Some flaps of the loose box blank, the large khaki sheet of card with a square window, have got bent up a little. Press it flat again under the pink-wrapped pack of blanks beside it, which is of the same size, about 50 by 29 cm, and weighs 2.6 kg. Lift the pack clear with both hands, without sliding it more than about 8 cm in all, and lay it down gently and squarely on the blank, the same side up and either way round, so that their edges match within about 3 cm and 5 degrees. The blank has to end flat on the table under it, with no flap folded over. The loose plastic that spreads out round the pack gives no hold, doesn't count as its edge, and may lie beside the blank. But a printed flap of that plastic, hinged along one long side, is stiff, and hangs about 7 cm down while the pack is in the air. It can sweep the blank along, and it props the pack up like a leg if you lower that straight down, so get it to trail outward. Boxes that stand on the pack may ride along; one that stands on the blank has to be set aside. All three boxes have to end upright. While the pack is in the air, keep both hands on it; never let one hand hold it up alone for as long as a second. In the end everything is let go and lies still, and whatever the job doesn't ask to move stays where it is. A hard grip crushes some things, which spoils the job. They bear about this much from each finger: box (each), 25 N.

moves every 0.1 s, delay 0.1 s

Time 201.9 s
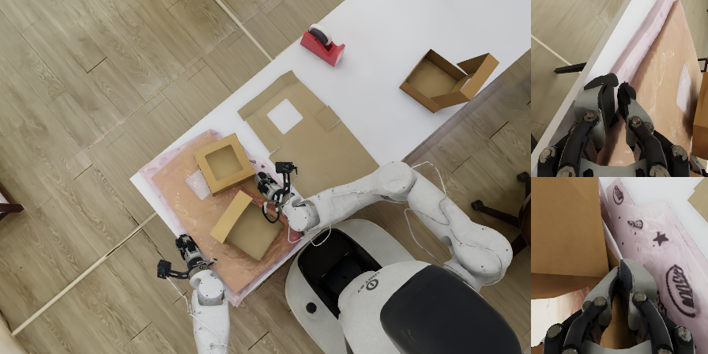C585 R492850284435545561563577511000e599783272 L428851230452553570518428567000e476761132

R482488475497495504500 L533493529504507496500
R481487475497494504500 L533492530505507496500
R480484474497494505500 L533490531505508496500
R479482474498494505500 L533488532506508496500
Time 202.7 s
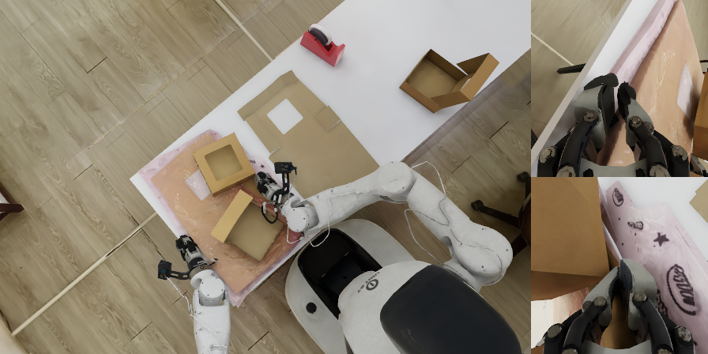C585 R492849284436546562565575511000e598782272 L428849230451554568517429568000e476760131

R478467475497494506500 L533474536507508496500
R478467474497494506500 L534474536506508496500
R479466475497494506500 L533472536507509496500
R480466476497494506500 L531471536507509496500
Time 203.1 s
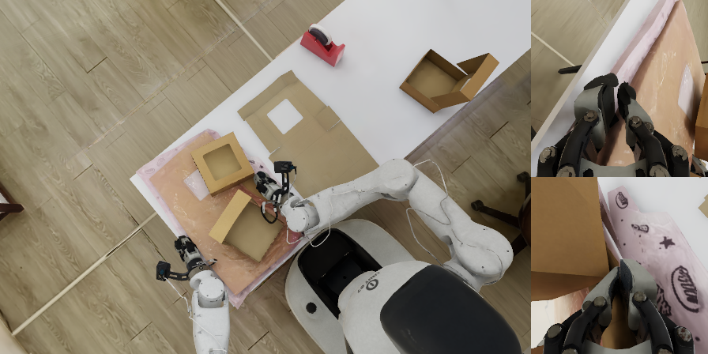C585 R492844284436546562565575511000e599780273 L428845229451555568517430569000e475758129

R481468477497494506500 L530473535507509496500
R482469478497495506500 L530474534507508496500
R482473478497495506500 L530478533507508496500
R482477479498494507500 L529482533507508496500
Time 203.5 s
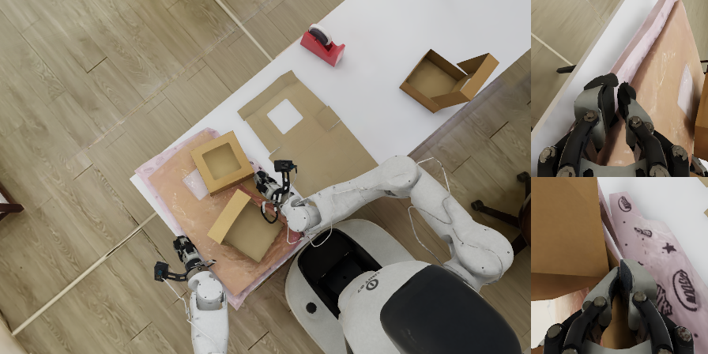C585 R492840284436547561565575510000e600779275 L428841230451555568517429569000e475756127

R482480479498494506500 L529484533507508496500
R482480478498495506500 L528484532507508497500
R483481478498495506500 L527484532507508497500
R483481478498495506500 L527484531506508497500
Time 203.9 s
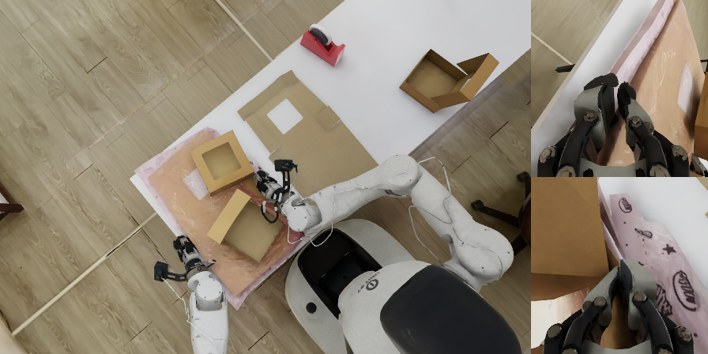C585 R492839284436547561564576510000e600778276 L429841230452555568516429569000e475755127

R482481478498494506500 L527484531506508497500
R482481478498494506500 L526484531507508497500
R482481478498495505500 L527484531507507497500
R482481478498495506500 L526484531507507498500
